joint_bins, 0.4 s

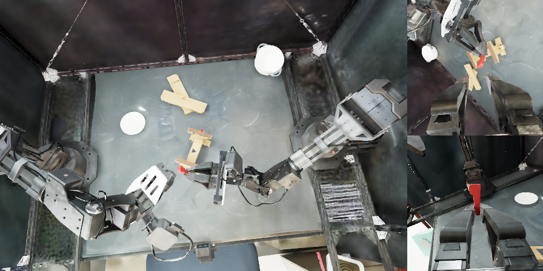R joints 30 7 36 56 -57 -22, -100 18 232, 25 97 -2, 94 -24 -25, 7. L joints -34 4 -15 33 89 24, -130 61 335, 34 -47 -82, -48 66 -58, 25. Camera -222 -22 923, 31 -2 -95, -10 -99 -2

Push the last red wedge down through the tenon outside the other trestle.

120 130 128 106 131 129 0 131 125 138 125 125 185 105
